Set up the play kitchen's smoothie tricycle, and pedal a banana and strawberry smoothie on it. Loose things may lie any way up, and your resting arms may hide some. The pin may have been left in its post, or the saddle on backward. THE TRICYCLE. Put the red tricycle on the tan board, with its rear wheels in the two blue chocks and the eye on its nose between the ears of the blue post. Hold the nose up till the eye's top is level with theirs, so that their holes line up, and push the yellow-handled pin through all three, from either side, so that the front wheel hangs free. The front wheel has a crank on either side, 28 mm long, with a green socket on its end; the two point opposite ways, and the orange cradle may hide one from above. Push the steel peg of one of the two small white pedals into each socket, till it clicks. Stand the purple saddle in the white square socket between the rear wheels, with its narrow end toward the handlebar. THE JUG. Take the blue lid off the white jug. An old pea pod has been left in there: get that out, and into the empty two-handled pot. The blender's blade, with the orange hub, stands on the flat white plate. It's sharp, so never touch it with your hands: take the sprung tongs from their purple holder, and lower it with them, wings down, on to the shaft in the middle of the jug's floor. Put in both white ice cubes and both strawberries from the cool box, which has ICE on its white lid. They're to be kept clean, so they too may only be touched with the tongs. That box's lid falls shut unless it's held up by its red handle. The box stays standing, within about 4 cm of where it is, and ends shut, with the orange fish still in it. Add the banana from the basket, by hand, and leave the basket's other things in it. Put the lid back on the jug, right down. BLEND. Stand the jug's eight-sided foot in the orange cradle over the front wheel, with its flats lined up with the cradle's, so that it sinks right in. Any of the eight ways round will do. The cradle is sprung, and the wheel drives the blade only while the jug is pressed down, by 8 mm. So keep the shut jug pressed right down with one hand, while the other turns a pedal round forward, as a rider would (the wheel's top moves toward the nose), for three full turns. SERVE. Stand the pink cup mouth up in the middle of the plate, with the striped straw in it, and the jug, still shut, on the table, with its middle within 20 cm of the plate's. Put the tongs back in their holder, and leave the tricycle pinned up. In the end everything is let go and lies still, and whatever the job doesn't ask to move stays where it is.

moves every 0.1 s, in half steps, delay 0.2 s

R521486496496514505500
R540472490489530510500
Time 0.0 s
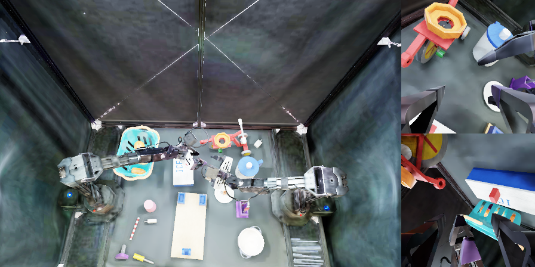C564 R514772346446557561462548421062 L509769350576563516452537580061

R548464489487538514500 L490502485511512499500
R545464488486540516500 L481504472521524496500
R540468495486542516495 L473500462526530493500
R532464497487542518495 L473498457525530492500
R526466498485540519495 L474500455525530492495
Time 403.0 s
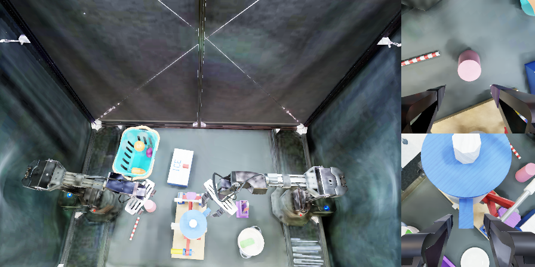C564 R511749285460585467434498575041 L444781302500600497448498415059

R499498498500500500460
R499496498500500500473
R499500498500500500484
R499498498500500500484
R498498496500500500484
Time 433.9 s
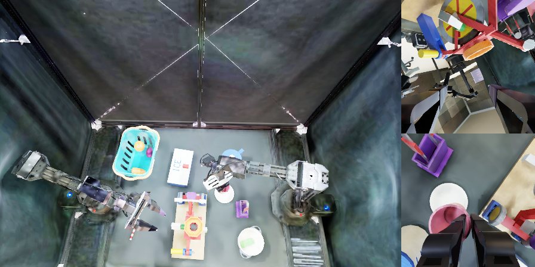C564 R528777313507596474414493449004 L467752278584542466449542425054

R522570507497502486497 L483510484509508513500
R515544503496502488497 L476516481514510518495
R513524500498500492497 L467526479517512525495
R511516499499500494497 L458534476523516531494
R509512500499500494497 L455540478526516532500
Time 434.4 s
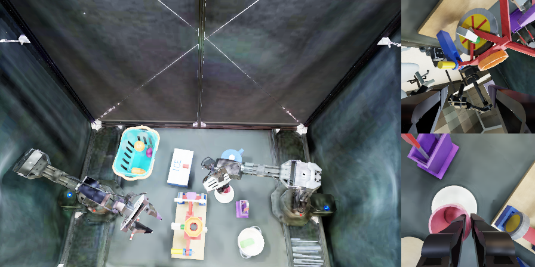C564 R531789314513595472413498450004 L462758275575557466439541433051

R509510500499500494497 L456538480527516531500
R509512500499500494497 L454538481527516531500
R509510500 L455538483528516528495
R509510500497502495497 L456536485528516528495
R509510500497502495497 L456534485530518527495
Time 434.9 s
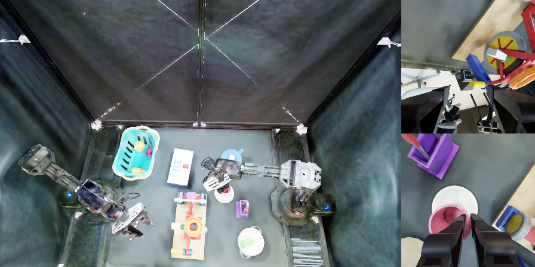C564 R531789314514595473413498450004 L451767271555578472422536448046

R509510500497502495497 L454532485530518527500
R509510500499500494497 L457532486531520525500
R509510500499500494497 L458530488531518525500
R509510500 L458532488533520524494
R509510500497500495497 L459530490533520521494
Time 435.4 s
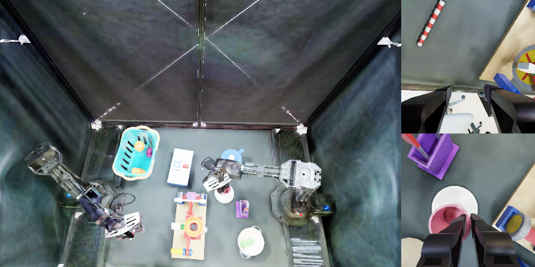C564 R531789314514595472413498450004 L441775269534593485410528466041

R509510500 L460528489533522521494
R509510500499500494497 L460528489535522520500
R509510500499502494497 L460526489534522518500
R509510500499502494497 L460526489535522516500
R508510498497500495497 L463526490537522515500
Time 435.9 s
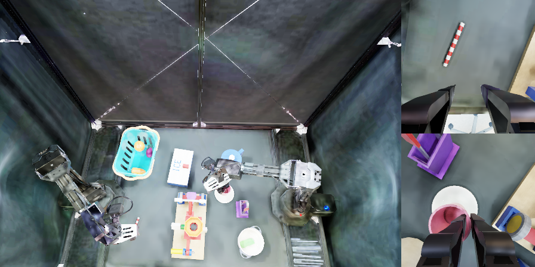C564 R531789314514595472413498450004 L431782267517598506403518485033

R508510498497500495497 L463526490536524513500
R508510498499502494497 L463526490536522513500
R508510498499502494497 L466526491535522511500
R509510500499500494497 L469526492534522509500
R509510500497502495497 L471520492529520508500
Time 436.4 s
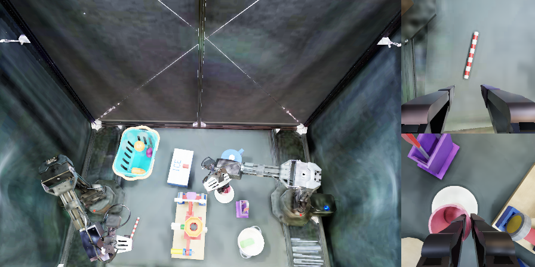C564 R531789314514595472413498450004 L423789265509595530400508505033

R509510500497502495497 L477516494525518505500
R508510498497502495497 L487508498514510502500
R509510500499500494497 L490506498512510501500
R509510500499500494497 L490506498512508501500
R509510500499502494497 L487508496514510502500
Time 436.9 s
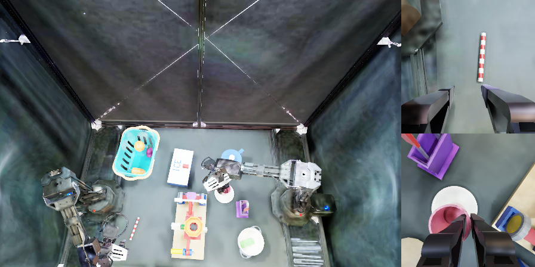C564 R531789314513595472413498450004 L418793264509589545402501518033

R509512500499502494497 L487508498514510502500
R509510500499500494497 L487506498513510502500
R509510500499500494497 L489504497512508501500
R509510500497502495497 L495502498507506501500
R508510498497502495497
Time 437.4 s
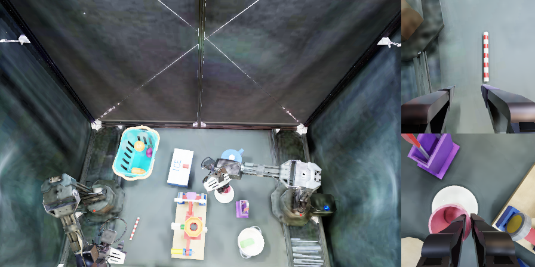C564 R531789314514595472413498450004 L415796264511584553403498523033

R506510499497502495497
R509510500499500494497 L500496500
R509510500499502494497 L499496498
R510510502499502494497 L500496500
R509510500499500494497
R509510500499502494497
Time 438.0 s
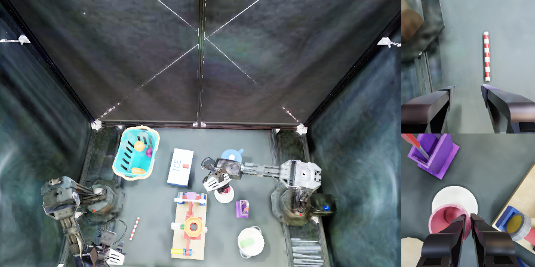C564 R531789314513595472413498450004 L415796264511583554403497525033

R508510498497500495497
R506510499497502495497
R509510500499502494497
R508510498499500494497
R509510500499500494497
R509510500499502494497
R509510500497502495497
R509510500497502495497
R509510500499502494497
R509510500499500494497
R507510501
R509510500499500494497
R509510500499502494497
R509510500497502495497
R509510500497502495497
R509510500499502494497
R507510501
R509510500499500494497
R509510500499500494497
R506510499497500495497
R508510498497502495497
R508510498497502495497
R509510500499500494497
R509510500499502494497
R507510501499500494497
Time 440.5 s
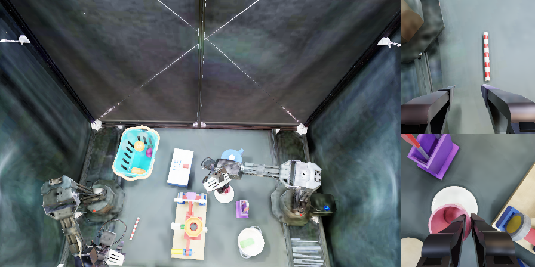C564 R531789314514595472413498450004 L415796263512583554403497525033

R511516499495502494497
R514520497492502493497
R513536495492502493497
R512546496495500494497
R511544494496500493497
R510538497497500495497
R510534497497500495497
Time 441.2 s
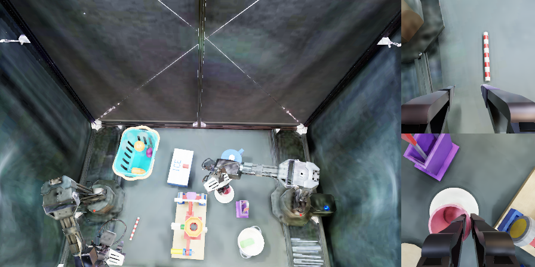C564 R531793313514594470413497450004 L415796263512583554403497525033

R510532497
R510530497499500494497
R512530496498500492497
R510522497497500495497
R512518496497500495497
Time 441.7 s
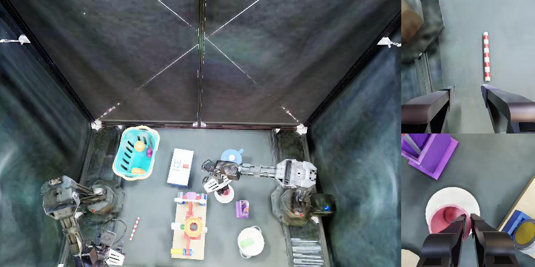C564 R531798313514594470413497450004 L415796263512583554403497525033

R510512497
R508508498500500496497
R504504500
R505504502498500496516
R504504500499500498516
R504504500499500498512
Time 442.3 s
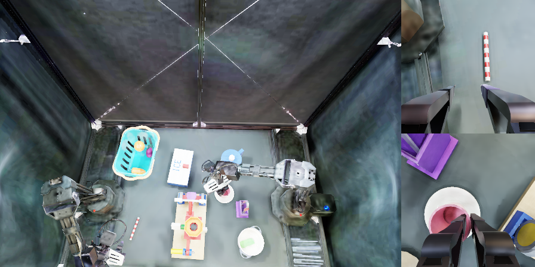C564 R531799313514594470413496450005 L415796263512583554403497525033

R504504500
R507504501
R506504499
R506504499
R506502499
R508504498
R506504499
R508504498
R506502499
R508504498
R506504499
R508504498
R508504498
R508504498
R506504499
R508504498
R509504500
R506504499
R504476507 L525514509
R498448514 L551524516502500499500
R493432522 L565532525
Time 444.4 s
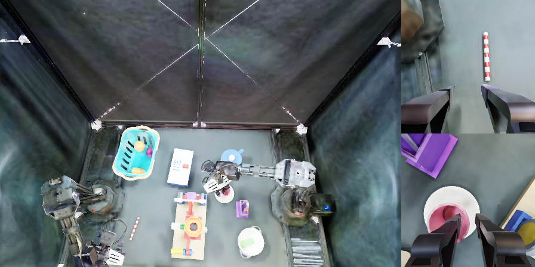C564 R531799314513594470413496450018 L415796263512583554403497526033

R507428510503490505500 L551542537
R526428498507480510500 L531552542
R521450496507484510500 L514538531
R536460482507478510500 L509540534
R549462472508470512500 L509548543
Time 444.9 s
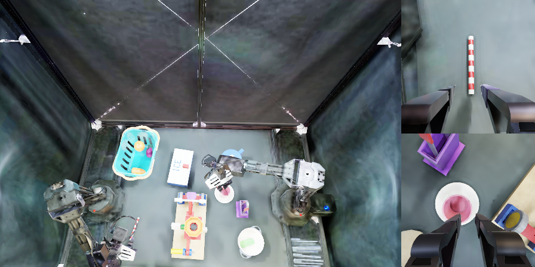C564 R532784316510596473417493445018 L425803268512583554403498526033

R555454467511462517500 L507538535
R557452466511460517500 L504520521
R559454467511462517500 L501506506
R559454465511462517500 L503500501
R559456467511462517500
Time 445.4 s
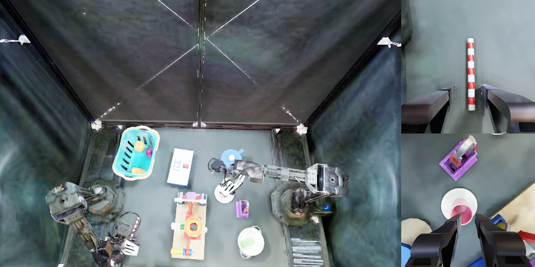C564 R541773311502598482434488426018 L426809272513583554404498526033

R558456468512462514500
R558458468512464514500
R556458469512462514500
R555460467512462514500
R556460469512462514500
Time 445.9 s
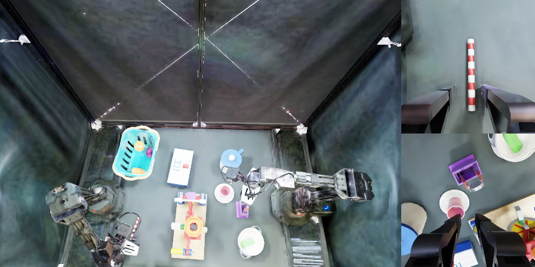C564 R553760305488599491461487409018 L426809272512583555403497526033

R553460468512462514500
R554462470513462511500
R535482480509476504500
R528484481506478503500
R527484483509478504500
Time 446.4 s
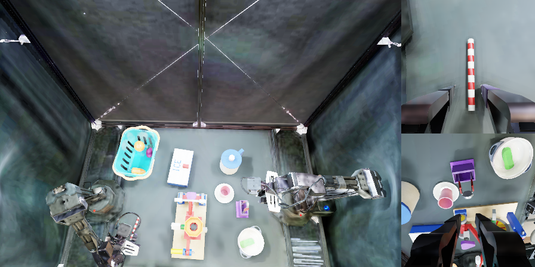C564 R564747298473596494490491401018 L426809272512583555403497526033

R528480481507476505500
R517490485504484500500
R510492488504488500500
R508490489505488502500
R509488486505488502500
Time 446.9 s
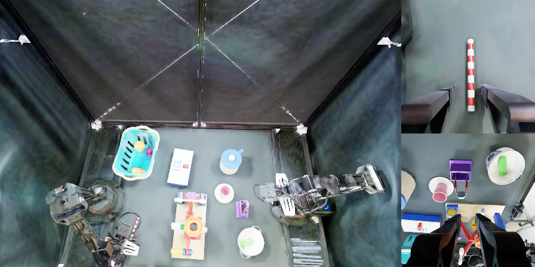C564 R570742295467594494504495400018 L426809272512583555403497526033

R506492490504490498500
R504492491504492498500
R503494492504494498500
R503494489506492499500
R504494491504492500500
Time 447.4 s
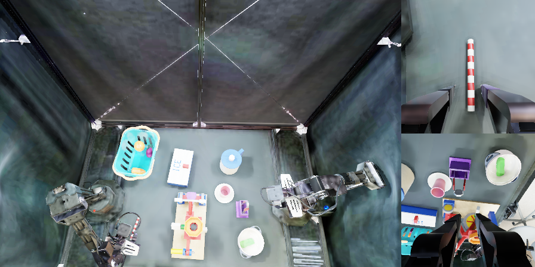C564 R573739294463593494512498401018 L426809272512583555403497526033

R500498491503494496500
R495502496
R492504497502500495500
R492506497502500495500
R492504497502500495500
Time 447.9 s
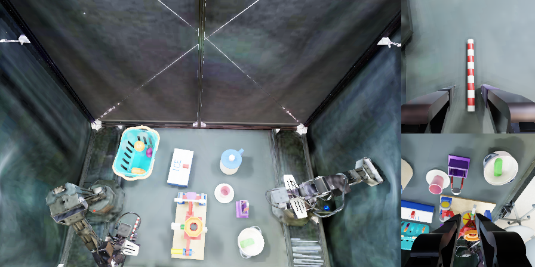C564 R575737293461592493517500401018 L426809272512583555403497526033

R492506497503500494500
R490504498502500495500
R492508497503500494500
R492506497502502495500
R492506497502502495500
R491506496501500493500
R489508497503500492500
R492508497503502492500
R490508498503502492500
R489508497501500493500
R491506496502500495500
